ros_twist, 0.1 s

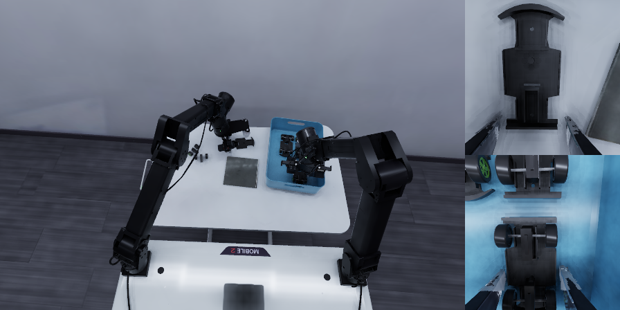R 353 -209 26, 22 0 -97, -11 -99 -2, 56. L 481 66 13, 4 -25 -97, -99 -17 0, 61. Camera -169 36 938, 54 1 -84, 4 -100 1

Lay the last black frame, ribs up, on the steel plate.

right_twist: {linear: {x: 0.017, y: 0.007, z: 0.155}, angular: {x: 0.01, y: -0.03, z: 0.00}}
right_gripper: {position: 0.056}
left_twist: {linear: {x: 0.000, y: 0.000, z: 0.000}, angular: {x: 0.00, y: 0.00, z: 0.00}}
left_gripper: {position: 0.060}
